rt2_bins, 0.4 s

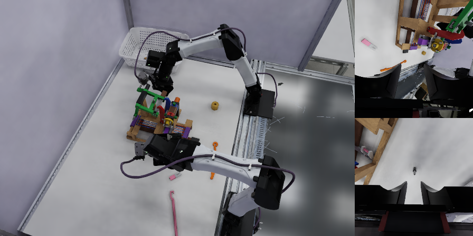R 434 -182 74, 27 20 -94, 60 -80 0, 35. L 279 157 204, 37 -61 -71, 22 -68 70, 60. Camera 126 621 1074, 16 -55 -82, -96 -28 -1

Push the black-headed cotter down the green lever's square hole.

0 133 130 115 128 128 128 148 128 128 128 128 128 128 72
